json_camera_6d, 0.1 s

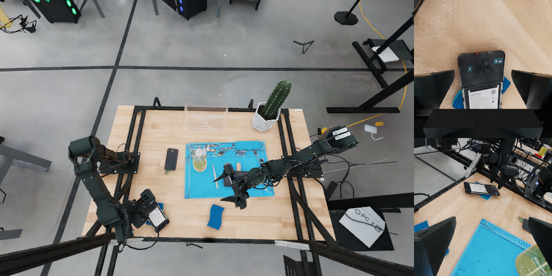R 52 223 715, -90 38 24, -37 -93 6, 79. L -306 326 817, 19 23 95, 75 -66 1, 80. Camera 929, 1 -41 -91
{"right": {"position": [0.052, 0.223, 0.715], "rotation": [-0.243, 0.034, -0.970, -0.373, -0.926, 0.061], "gripper": 0.079}, "left": {"position": [-0.306, 0.326, 0.817], "rotation": [-0.630, -0.717, 0.300, 0.752, -0.659, 0.005], "gripper": 0.080}}

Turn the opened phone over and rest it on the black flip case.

{"right": {"position": [0.051, 0.222, 0.705], "rotation": [-0.190, -0.099, -0.977, -0.271, -0.951, 0.149], "gripper": 0.080}, "left": {"position": [-0.306, 0.326, 0.817], "rotation": [-0.630, -0.717, 0.300, 0.752, -0.659, 0.005], "gripper": 0.080}}
